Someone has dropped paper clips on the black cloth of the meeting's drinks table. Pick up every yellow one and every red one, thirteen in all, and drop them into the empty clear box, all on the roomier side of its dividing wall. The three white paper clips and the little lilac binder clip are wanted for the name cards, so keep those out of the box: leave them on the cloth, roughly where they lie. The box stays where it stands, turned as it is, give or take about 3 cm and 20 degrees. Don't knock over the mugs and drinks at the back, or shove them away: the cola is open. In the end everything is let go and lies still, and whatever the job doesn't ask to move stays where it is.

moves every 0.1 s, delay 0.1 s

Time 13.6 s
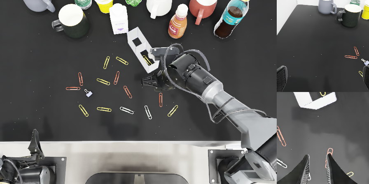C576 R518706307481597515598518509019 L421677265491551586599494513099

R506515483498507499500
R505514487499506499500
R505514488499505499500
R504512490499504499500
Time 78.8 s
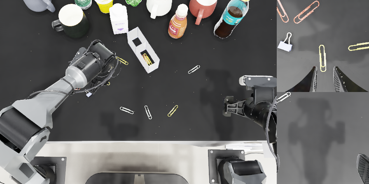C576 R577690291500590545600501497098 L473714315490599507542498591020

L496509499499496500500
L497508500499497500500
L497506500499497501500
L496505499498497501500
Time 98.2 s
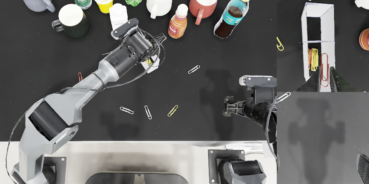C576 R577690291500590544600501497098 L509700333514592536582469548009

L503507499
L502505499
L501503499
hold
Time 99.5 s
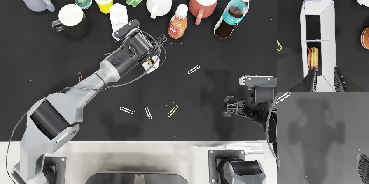C576 R577690291500590544600501497098 L510702333514592536582469548020

L492498498499501501500
L485496496498503502500
L472496494497504504500
L463494493497504504500
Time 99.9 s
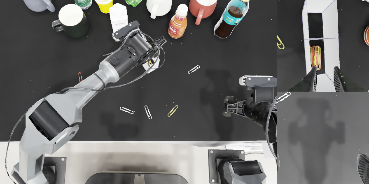C576 R577690291500590544600501497098 L508703331514593534584471545020

L457495493497504505500
L457497492496504505500
L458500492496505505500
L458502491496505504500
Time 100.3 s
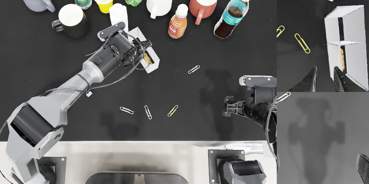C576 R577690291500590544600501497098 L496703328511595529588478542020

L458503491496505504500
L459503491497505504500
L461504492497505504500
L461504493497505504500
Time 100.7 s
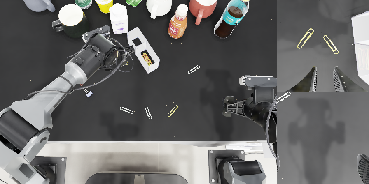C576 R577690291500590544600501497098 L482705324507597522592485537020

L461505493497505504500
L461506493498505504500
L461507492498505504500
L462508493497505504500
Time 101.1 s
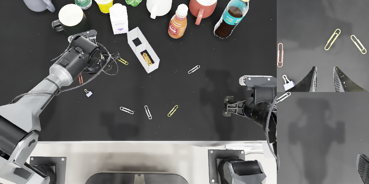C576 R577690291500590544600501497098 L469708321503599517595492531020

L463509493497505503500
L466508493498504503500
L474505495499503502500
L479505497499502502500
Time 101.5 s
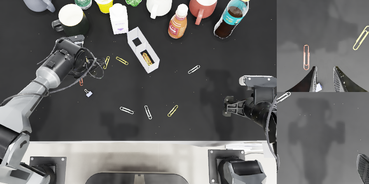C576 R577690291500590544600501497098 L458711317500599512597497526020

L482506498500502502500
L484506498500502501500
L486505499500501501500
L489502500
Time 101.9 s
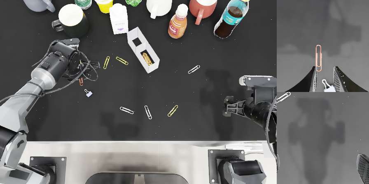C576 R577690291500590544600501497098 L453714316498599510597499523020

L492502500
L495504500501500501500
L496506501
L496507502
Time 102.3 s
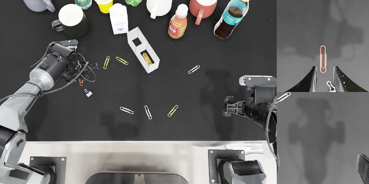C576 R577690291500590544600501497098 L451716315498600510598500522020

L496507501
L496505501
L496504500
L495503500
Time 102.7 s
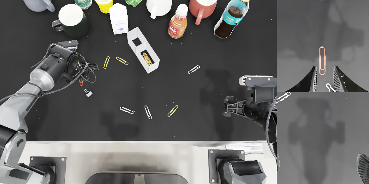C576 R577690291500590544600501497098 L452717316499599511598499522020

L495503500
L495503501
L496502501
L497502501
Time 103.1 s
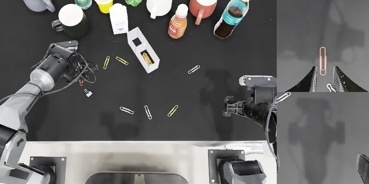C576 R577690291500590544600501497098 L451717316498599511598499522020

L498501500
hold
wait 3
L500508501
L499516502
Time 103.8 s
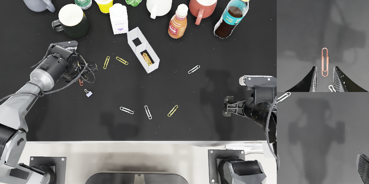C576 R577690291500590544600501497098 L451718316498599511598500522020

L499519501
L499518501
L500514501
L501513501
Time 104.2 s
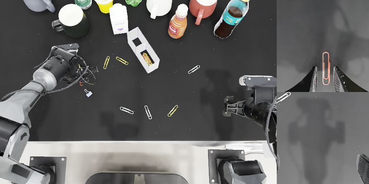C576 R577690291500590544600501497098 L450723316497599510598500522020

L501509501500500500494
L501507500500500500494
L500506499
L499506498
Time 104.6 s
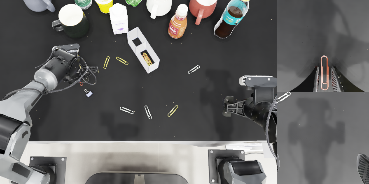C576 R577690291500590544600501497098 L451725317498599512598499521015

L499507498
L499507498
L499506498499499500493
L499506498499499500493
L500500497
L501494497499499500500
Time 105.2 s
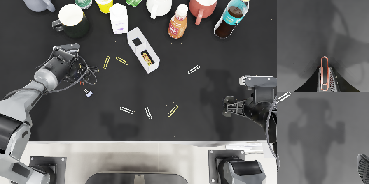C576 R577690291500590544600501497098 L451725317499599513598499521009

L507485498500498499500
L514475500501497498500
L513476502501498497500
L510479503502499497500
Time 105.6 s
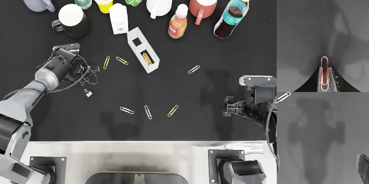C576 R577690291500590544600501497098 L452723317498599511597499523009

L506484502
L506486501
L506487501
L506487501
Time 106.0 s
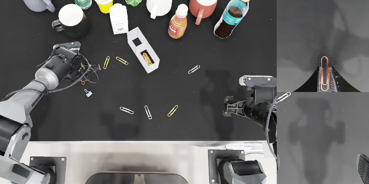C576 R577690291500590544600501497098 L452722317498599512597499524009

L505489501
L504493500
L502497500
hold
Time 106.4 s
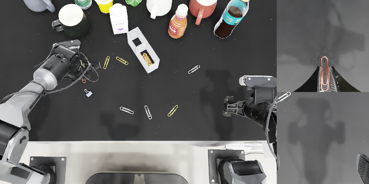C576 R577690291500590544600501497098 L454719318500599513597497524009

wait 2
L508497502501499499500
L515493504502499498500
L525488507503498497500
L531484508503497497500
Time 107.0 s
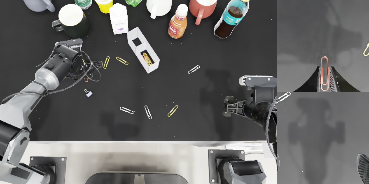C576 R577690291500590544600501497098 L457717319502599515597495524009

L534483509503496497500
L534485508503496497500
L533487508502496497500
L533487508502496498500
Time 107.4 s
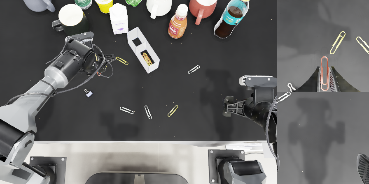C576 R577690291500590544600501497098 L469709322506598520596489526009

L533487509502496498500
L532487509503496498500
L532488510503496499500
L532489511503496499500
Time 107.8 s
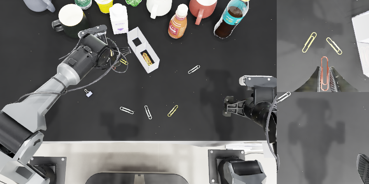C576 R577690291500590544600501497098 L482703325510596525594483529009

L533490511503496499500
L533491511503497499500
L534495511503497499500
L531499511503497499500
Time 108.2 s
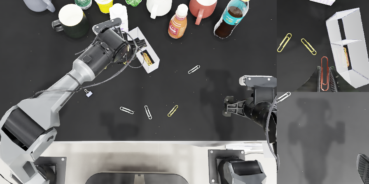C576 R577690291500590544600501497098 L494697329513595529592478531009

L522502509502497500500
L518507508502497500500
L515510507502497500500
L514512507
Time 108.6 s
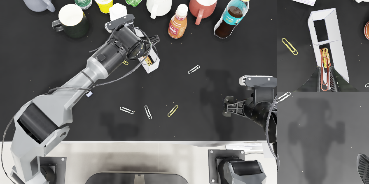C576 R577690291500590544600501497098 L503696331515594532591475533009

L512511507
L509509507502499500500
L506510506
L505511506503498500500
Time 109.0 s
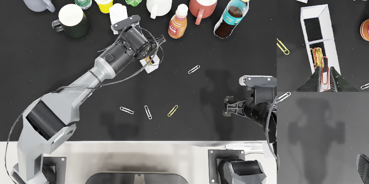C576 R577690291500590544600501497098 L507698332515593532590474534009

L505513506503498500500
L505514506503499500500
L503515505
L502514504
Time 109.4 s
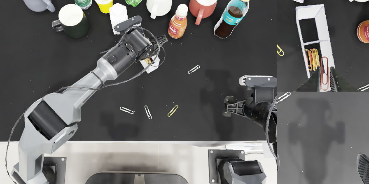C576 R577690291500590544600501497098 L509699333516592535589471535009

L500511503
L499510503
L499509503
L499509503
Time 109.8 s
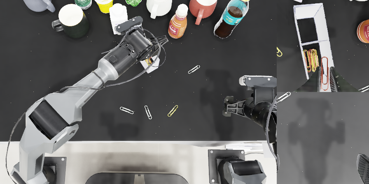C576 R577690291500590544600501497098 L509701333516592535589471535009

L499508502
L499505501
L500502501
hold
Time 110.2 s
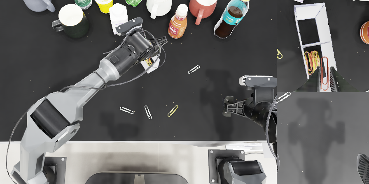C576 R577690291500590544600501497098 L509703334515592535590473535009

hold
hold
hold
hold
L500498500501499499511
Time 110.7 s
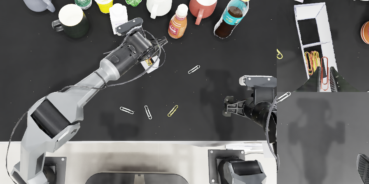C576 R577690291500590544600501497098 L509703334514592535590473535009

L500499500501499499511
L500499500500500499506
hold
hold
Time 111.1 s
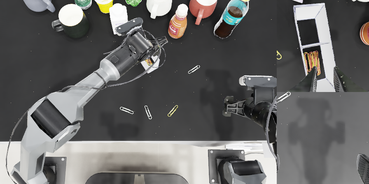C576 R577690291500590544600501497098 L509703334515592536589472535019

hold
L493495499499504502500
L487491499499508504500
L475492499498513506500
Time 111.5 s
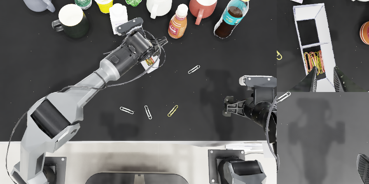C576 R577690291500590544600501497098 L509703334515592536591473533019

L466495499497515507500
L461502499497516508500
L461507498497517508500
L462511498497517508500
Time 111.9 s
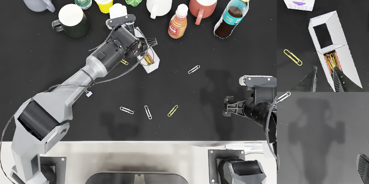C576 R577690291500590544600501497098 L498701333513594531596480518019

L464512499498517508500
L466513500498517507500
L468514500498517506500
L470515500498517506500
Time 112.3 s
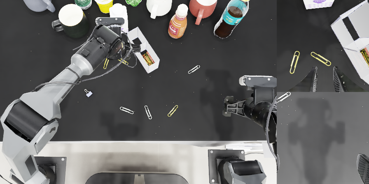C576 R577690291500590544600501497098 L485706332510596525600490499019

L472515500499516506500
L479511501499512504500
L484510501499509503500
L488510501499507502500
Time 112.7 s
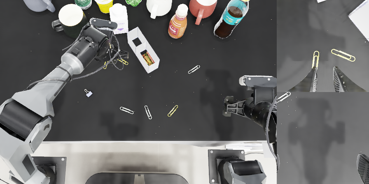C576 R577690291500590544600501497098 L476711332507598521599497483019

L490510500500507502500
L492509500500506501500
L493507501500504501500
L496506502
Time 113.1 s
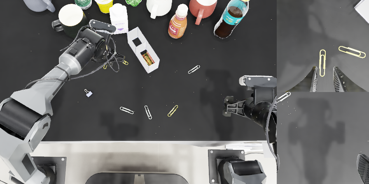C576 R577690291500590544600501497098 L473714331506598520597499476019

L498507501
L499509501499501500500
L498510501
L498510501
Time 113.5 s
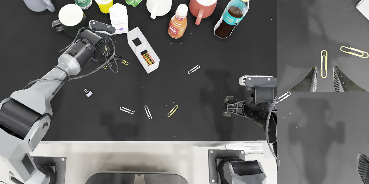C576 R577690291500590544600501497098 L473715331506598520597499474019

L498509500
L499507500
L499506500
L499506500
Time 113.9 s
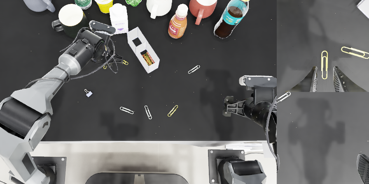C576 R577690291500590544600501497098 L472716332506598520596499474019

L499506500
L499505500
L499503500
hold
